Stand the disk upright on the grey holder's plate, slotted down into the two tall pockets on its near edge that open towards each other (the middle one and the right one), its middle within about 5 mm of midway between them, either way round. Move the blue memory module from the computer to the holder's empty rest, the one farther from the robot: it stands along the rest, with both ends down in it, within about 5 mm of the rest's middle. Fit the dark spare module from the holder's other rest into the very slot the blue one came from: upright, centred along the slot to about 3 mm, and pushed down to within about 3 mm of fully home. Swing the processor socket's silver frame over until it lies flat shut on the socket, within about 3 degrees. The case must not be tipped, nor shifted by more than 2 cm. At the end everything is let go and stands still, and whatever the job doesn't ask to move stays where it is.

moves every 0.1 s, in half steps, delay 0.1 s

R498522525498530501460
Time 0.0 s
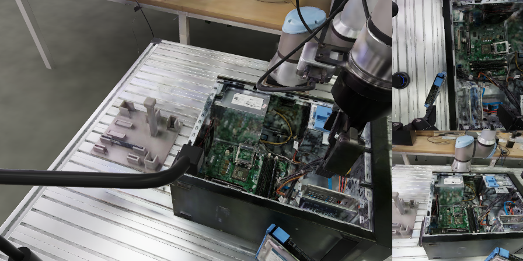C549 R553597322496600504537498593087

R497542549497562499460
R496558571496590500460
R496556571496592500460
R495560574496594500462
R495558574496594500473
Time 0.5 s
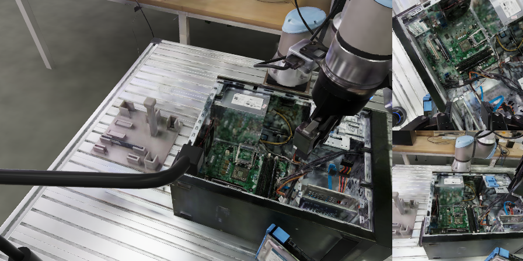C549 R553608334498600504579499562037

R494560572496594500488
R495560570496594502500
R496566563496594500500
R496568556496594500500
R496594547496568500500
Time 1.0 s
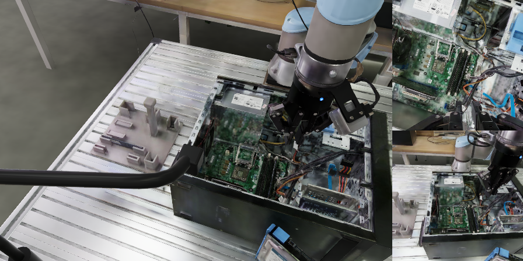C549 R552622349500600502600500493017

R497618543498540501500
R498638527498512501500
R497642514
R499622503
R501602502
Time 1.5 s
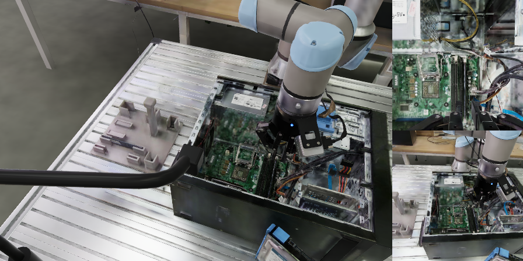C549 R551650356500600500595500468017

R500554500
R500524500
hold
hold
R503514497
R504528494
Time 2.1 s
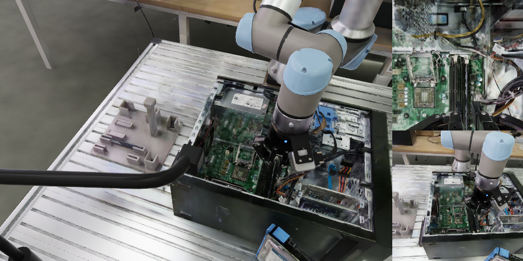C549 R551660356500600500595500468017

R505536496
R504534498
R504528500
R502526499
R503522501
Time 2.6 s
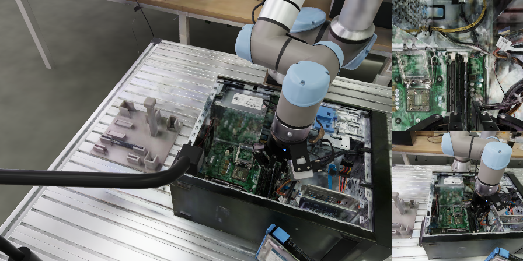C549 R552666356500600500595500468017

R501524502
R501516502
R500508500
hold
hold
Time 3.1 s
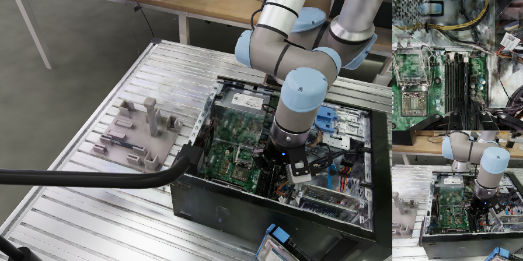C549 R552669356500600500595500468017

R500500500500502500482
R500500500500502500482
R500500500500500500483
hold
hold
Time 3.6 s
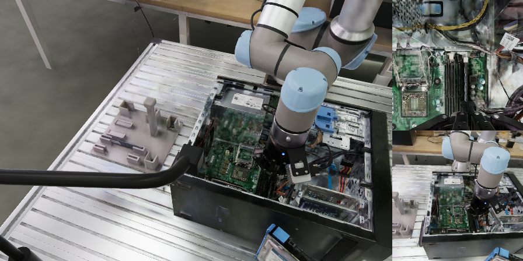C549 R552669356500600500595500468003

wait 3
R500490500
R500482500
R500474500
R499472498
R499456498
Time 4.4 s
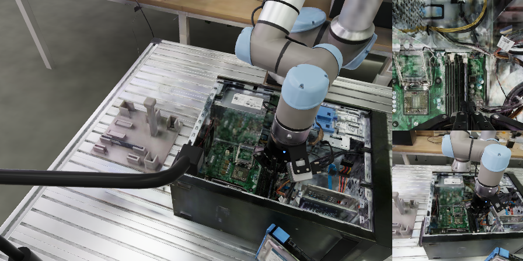C549 R552667356500600500595500468003

R499440498
R500406500
R500386500
R497358499
R497348499
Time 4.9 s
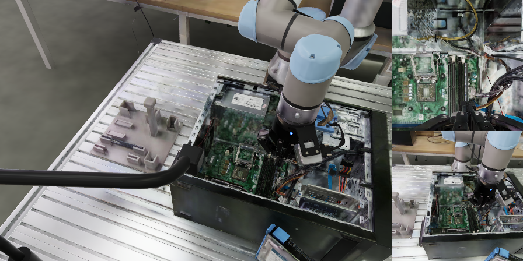C549 R552649356500600500595500468003

R474346505500496500496
R452354510500490500496
R402398520500464500496
R375436528498442501496
R349480535498430501496
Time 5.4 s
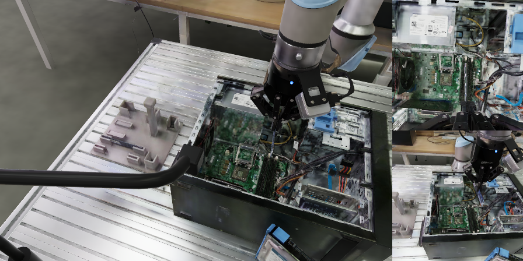C549 R541620358501600500598500481003

R348492535500434500496
R346500536500436500496
R346498536500436500496
R348500535500438500496
R347500533500438500496
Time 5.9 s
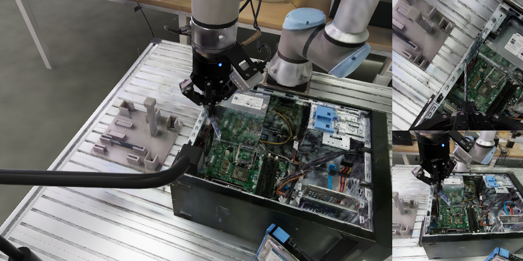C549 R507618366500600500595500532003

R345502534500438500496
R346500536500436500496
R346502536500436500496
R348500535500436500496
R348514535500432500496
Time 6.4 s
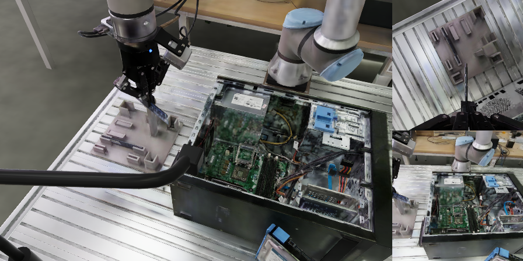C549 R472618373500600500568500573003

R351526534500428500496
R384574528500448500496
R415610521500472500496
R462640512502494499496
R483642505
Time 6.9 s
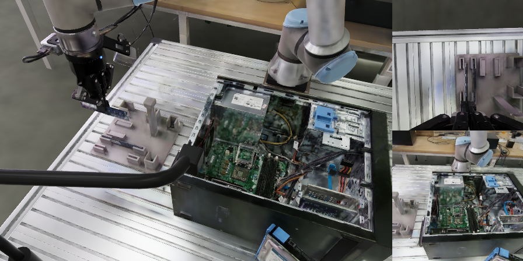C549 R446632379500600500535500594003

R501622502
R501600502
R501554502
R501526502
hold
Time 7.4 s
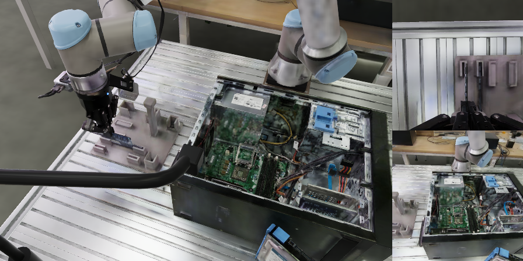C549 R444654380501600500534499594004

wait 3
R502524499499500498496
R502548499496500495496
R502566499495500493496
R500564500495500493496
R502540499
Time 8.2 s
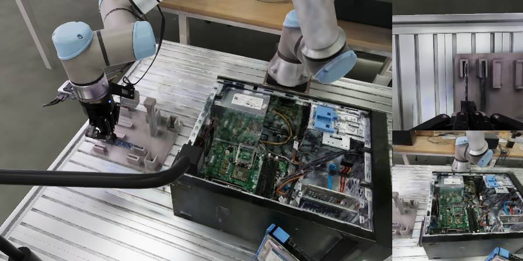C549 R445662380503600499534500594004

R500518500
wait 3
R498502501
R498506501501500497496
R500508500
R500510500
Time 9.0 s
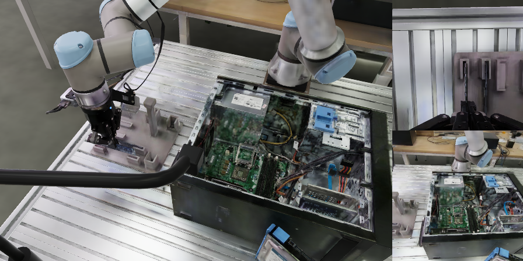C549 R445666380505600498534500594004

R498508501
R498508501
R496506502
R496504500
R496504502
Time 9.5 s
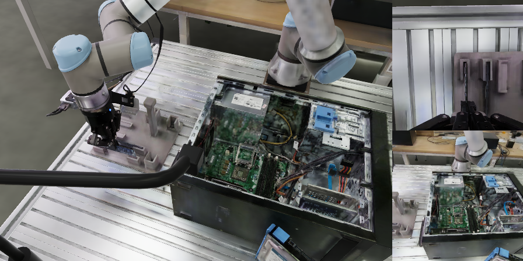C549 R445668380506600498534500594004

R498504501
R498506501502500504496
R500510500502500506496
R502514499503500507496
R504514498502500506496
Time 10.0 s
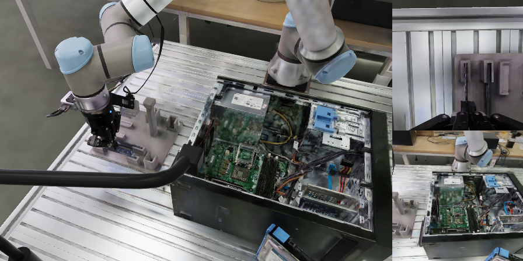C549 R444669380503600499534500594004

R502514499
R502512499502500504496
R503512501
R503510501
R502508499
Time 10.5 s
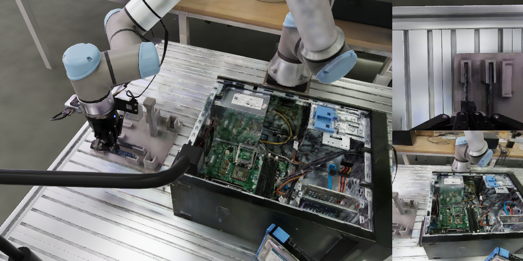C549 R444672380500600500534500594004

R502508499
R502506499
hold
hold
hold
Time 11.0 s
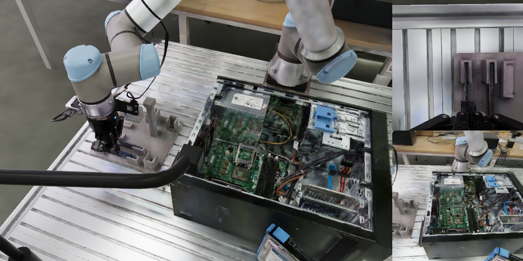C549 R444673380500600500534500594003

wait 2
R500500500500500500516
R500500500500500500516
R500500500500500500516
R500500500500500500505
hold
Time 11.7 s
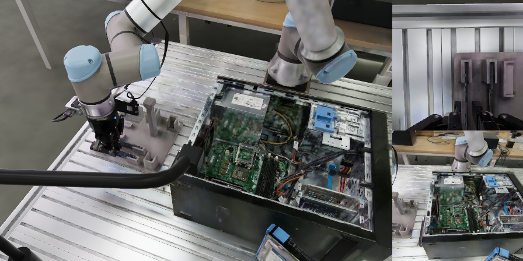C549 R444673380500600500534500594019

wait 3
R500480500
R500462500
R503452512506500498500
R506456524512500497500
R512476538521500493500
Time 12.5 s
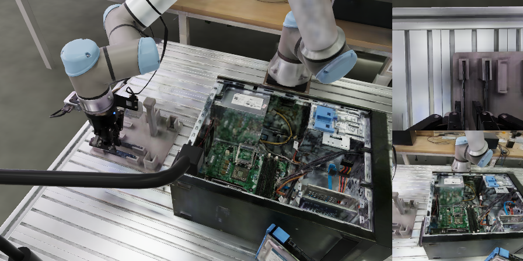C549 R445669381502600503534497594019

R515488544525500492500
R508496529517500495500
R504498514508500499500
hold
hold
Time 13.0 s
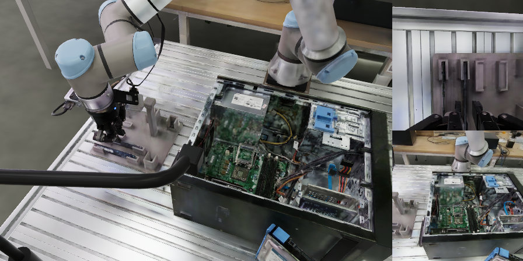C549 R448667387506599515534484593019

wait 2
R500508500
R501516502
R502526504
R502530506
R501530506
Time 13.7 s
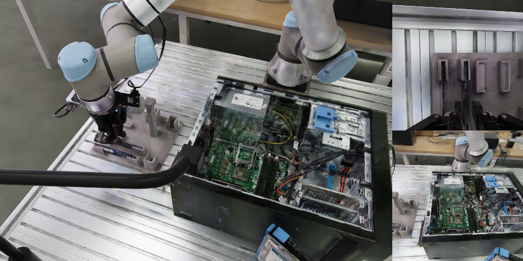C549 R448669387505599515534484593019

R501530506
R500520504
R501512502
hold
hold
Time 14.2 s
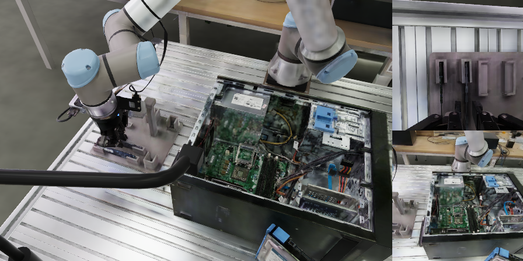C549 R448673388505599515534484593019

hold
hold
R500500500500502500480
R500500500500502500480
R500498500500500500481
hold
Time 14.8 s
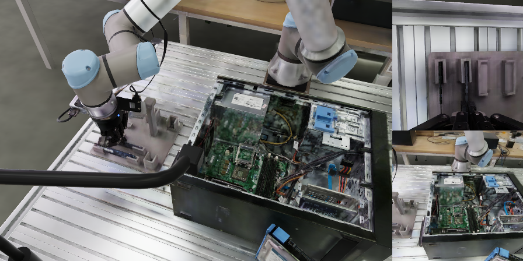C549 R448673388505599515535484592004

hold
hold
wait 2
R499486498
R498474496
R498464494
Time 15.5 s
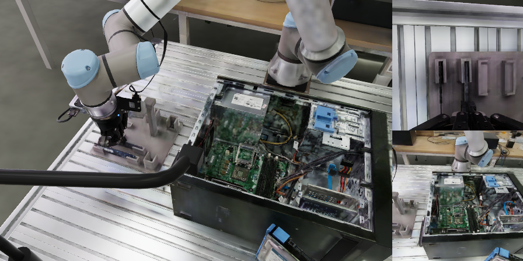C549 R448673388506599515534484593003

R498462494
R498454494498500501496
R498444496496500502496
R498416496493500503496
R500396500491500504496
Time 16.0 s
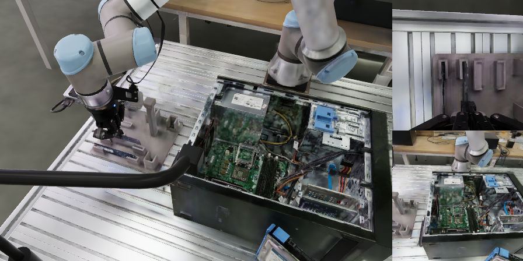C549 R447663387505599514534485593003

R499366498487500506496
R499354498487500506496
R508344494485500506496
R521348493485500505496
R566378480489524505496
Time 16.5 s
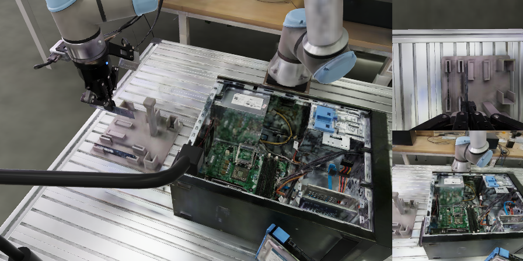C549 R448633387502600504535495594003

R600406470493546503496
R637454458498564501496
R643478458498562501496
R650500455500562500496
R649498456500562500496
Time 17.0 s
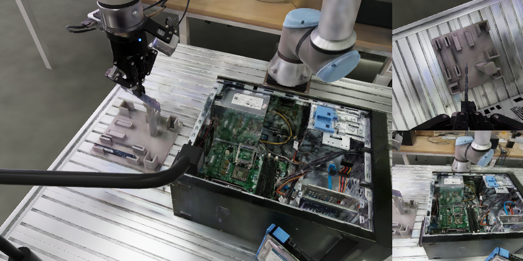C549 R473618379501600500567500574003

R649500456500562500496
R649498456500562500496
R650498455500562500496
R649498456500562500496
R649500456500562500496
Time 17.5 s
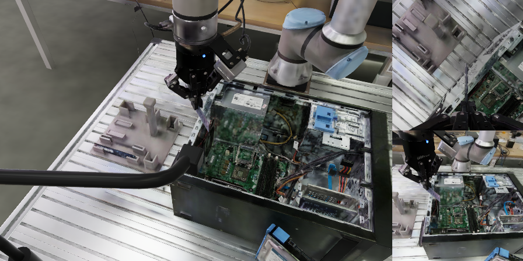C549 R506618369501600500594499534003

R649500456500562500496
R649502457500564500496
R649506457500564500496
R634540462501558502496
R618572465500552500496
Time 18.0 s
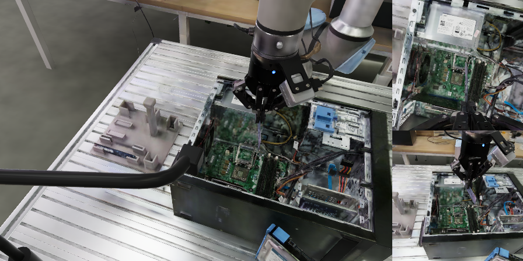C549 R539619359500600500599499485003

R574618479500530500496
R539640490500512500496
R511644500
R504632500
R503604501
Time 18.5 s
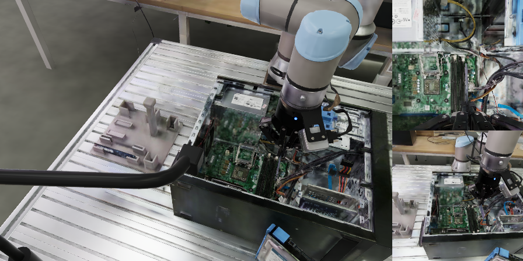C549 R552644355500600499595500468003

R503586501
R503566501
R503562501
R503536501
R503518503
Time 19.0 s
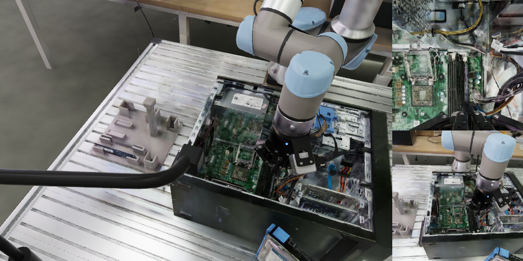C549 R552661355500600499595500468003

R501502502
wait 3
R501502502
R503504501496500502496
R503506501494500501496
R503506501492500501496
R502504499494500501496
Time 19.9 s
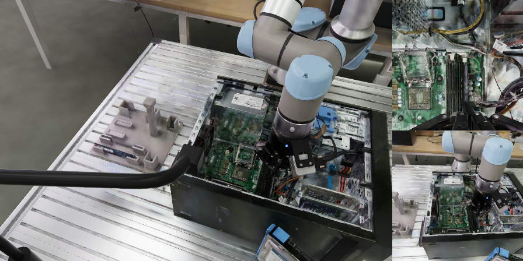C549 R552663356499600497595500468003

R502504499494500502496
R502502499494500502496
R500504500
R500504500
R500504500
